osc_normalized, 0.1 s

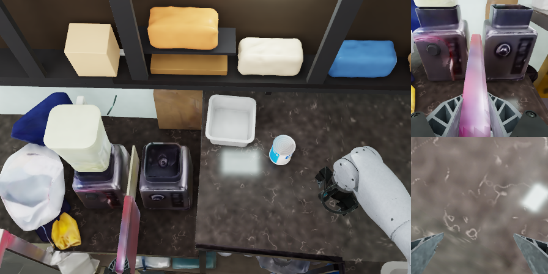R 390 -380 310, 0 1 -100, 85 52 1, 82. L 208 254 202, 88 1 -47, 1 -100 0, 24. Camera 25 -7 1437, 45 1 -89, 3 -100 0

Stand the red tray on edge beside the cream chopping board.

[0.000, 0.000, 0.000, 0.000, 0.000, 0.000, -1.00, 0.096, 0.000, -0.004, 0.001, -0.004, 0.000, 1.00]
